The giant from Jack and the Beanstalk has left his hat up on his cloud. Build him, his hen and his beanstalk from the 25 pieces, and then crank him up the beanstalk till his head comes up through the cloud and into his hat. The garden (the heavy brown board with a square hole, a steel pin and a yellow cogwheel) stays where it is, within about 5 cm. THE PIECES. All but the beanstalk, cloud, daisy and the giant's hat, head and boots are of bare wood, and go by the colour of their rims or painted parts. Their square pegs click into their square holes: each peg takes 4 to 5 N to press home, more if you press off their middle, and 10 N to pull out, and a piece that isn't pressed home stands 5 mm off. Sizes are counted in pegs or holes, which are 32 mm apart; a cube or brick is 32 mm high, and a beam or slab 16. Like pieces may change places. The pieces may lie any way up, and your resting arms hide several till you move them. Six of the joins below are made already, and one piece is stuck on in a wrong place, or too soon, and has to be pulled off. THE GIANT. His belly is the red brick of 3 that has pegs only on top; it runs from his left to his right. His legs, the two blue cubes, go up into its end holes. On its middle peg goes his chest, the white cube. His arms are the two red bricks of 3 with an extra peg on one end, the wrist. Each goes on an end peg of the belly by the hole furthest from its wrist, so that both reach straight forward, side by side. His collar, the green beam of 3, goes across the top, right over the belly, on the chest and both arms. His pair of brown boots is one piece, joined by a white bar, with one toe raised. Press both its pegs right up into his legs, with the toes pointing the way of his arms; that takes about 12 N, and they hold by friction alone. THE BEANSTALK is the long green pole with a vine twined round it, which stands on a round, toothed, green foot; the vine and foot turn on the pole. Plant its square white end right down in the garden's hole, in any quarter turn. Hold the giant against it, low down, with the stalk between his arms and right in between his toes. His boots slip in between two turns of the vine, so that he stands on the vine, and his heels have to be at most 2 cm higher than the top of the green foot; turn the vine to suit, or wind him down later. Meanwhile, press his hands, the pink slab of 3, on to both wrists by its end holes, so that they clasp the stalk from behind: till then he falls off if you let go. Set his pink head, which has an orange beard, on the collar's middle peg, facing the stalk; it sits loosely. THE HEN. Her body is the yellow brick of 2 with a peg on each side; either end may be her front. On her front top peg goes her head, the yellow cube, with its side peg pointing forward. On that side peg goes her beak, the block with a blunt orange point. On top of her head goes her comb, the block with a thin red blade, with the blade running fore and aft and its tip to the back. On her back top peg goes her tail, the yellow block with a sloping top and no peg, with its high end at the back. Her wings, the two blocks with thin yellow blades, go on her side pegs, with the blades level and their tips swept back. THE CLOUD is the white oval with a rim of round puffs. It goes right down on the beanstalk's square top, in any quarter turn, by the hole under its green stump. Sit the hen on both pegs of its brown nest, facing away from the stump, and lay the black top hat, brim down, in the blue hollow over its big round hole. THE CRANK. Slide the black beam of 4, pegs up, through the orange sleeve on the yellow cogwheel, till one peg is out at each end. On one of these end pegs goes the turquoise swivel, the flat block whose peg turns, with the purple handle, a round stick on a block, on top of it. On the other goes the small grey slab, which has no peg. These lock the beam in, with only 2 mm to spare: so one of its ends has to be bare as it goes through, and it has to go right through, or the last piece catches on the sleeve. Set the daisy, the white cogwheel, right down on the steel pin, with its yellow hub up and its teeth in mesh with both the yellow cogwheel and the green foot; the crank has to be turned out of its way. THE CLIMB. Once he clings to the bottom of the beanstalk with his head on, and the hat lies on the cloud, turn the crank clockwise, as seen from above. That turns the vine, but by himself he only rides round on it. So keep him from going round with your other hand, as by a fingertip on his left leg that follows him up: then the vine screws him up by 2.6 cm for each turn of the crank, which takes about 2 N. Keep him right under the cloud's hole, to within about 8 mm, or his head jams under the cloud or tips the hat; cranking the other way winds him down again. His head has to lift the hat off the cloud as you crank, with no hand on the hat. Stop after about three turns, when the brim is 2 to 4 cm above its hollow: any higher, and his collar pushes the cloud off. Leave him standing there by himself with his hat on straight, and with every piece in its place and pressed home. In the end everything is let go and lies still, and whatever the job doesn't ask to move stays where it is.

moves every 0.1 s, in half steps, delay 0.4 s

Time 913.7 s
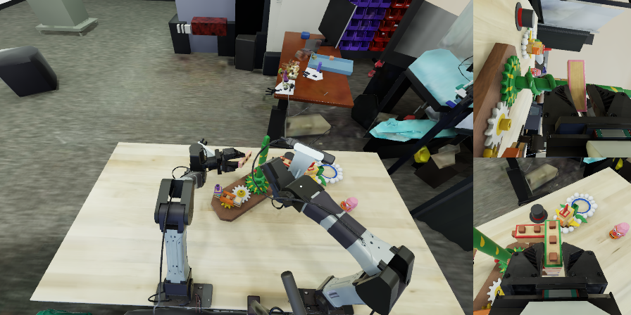C551 R559655358546550574585500447031 L512673387597503523501401510031

R513494497502504494490 L510472507521502500490
R511494497502504494490 L509478505519502499490
R507496496 L509480505516502500490
R505500497 L509480505516502500490
R503500497 L509480505516502500490
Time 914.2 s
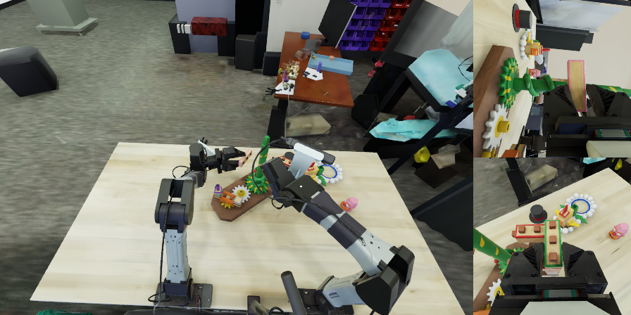C551 R560655358547549574584500446031 L513671387597502523500400508031

L509480505516502500490
L509480505516502500490
L507484504515502500490
L505488504513502499490
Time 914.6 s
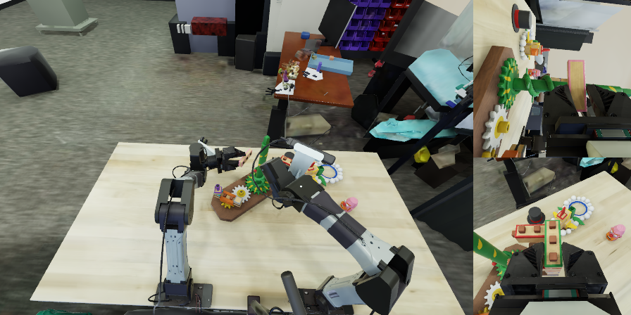C551 R561654358548548573584499445031 L513671387597502523500400507031

L505490504513502499490
L505490504513500499490
L505490504513500499490
L505490504513500499490
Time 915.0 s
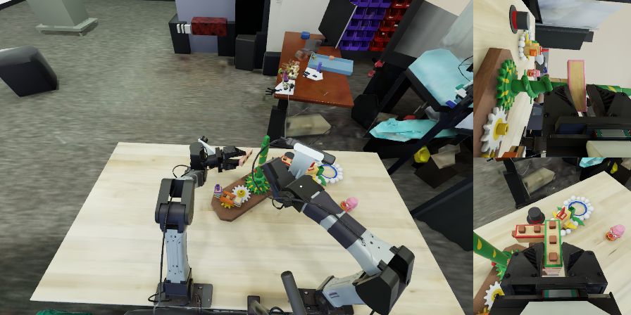C551 R561654358549548573584499445031 L513670387597502522501400505031

L505490504513500499490
R495508503498498501490 L505490504511500499490
R493514504495496503490 L505492504511500499490
R487518509497496503490 L503494503508500500490
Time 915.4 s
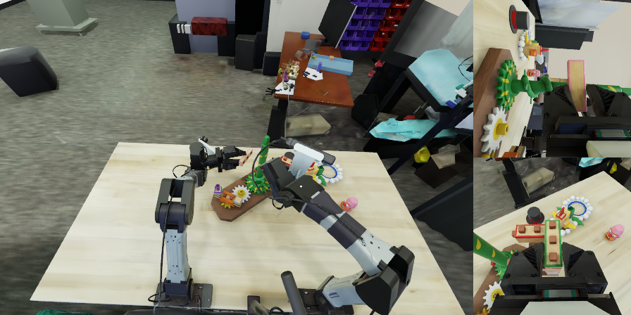C551 R561654358549548573584498445031 L513670387597502522501400505031

R482520514499498504490 L503494505506500500490
R477526514 L503494503
R475530516 L503494503
R477526514 L503494503
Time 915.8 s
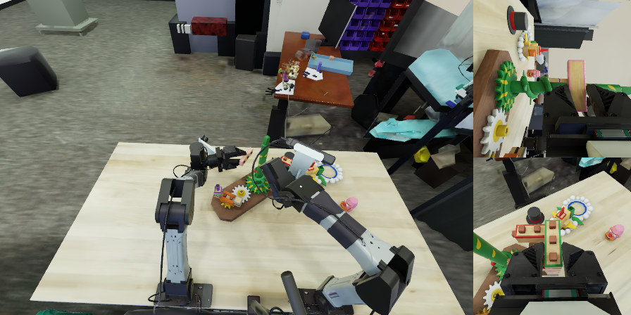C551 R561654358549548573584498445031 L513669387598501522500400502031

R482522512 L503494503
R483522510 L503494505
R483524510 L503494505
R485528508 L501496502
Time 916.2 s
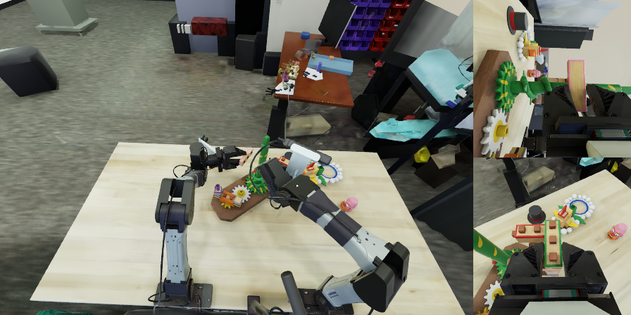C551 R559656359549548573584498445031 L513669387598501522500400502031

R487528509
R490526506
R493524504
R495522505
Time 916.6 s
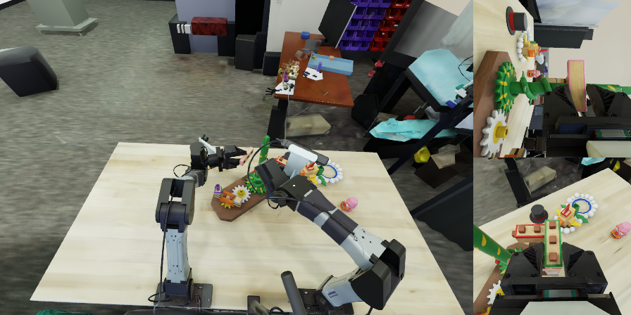C551 R557657360548548573584499446031 L514669388598501522500400502031

R495520503
R495520503
R497520503
R497520503
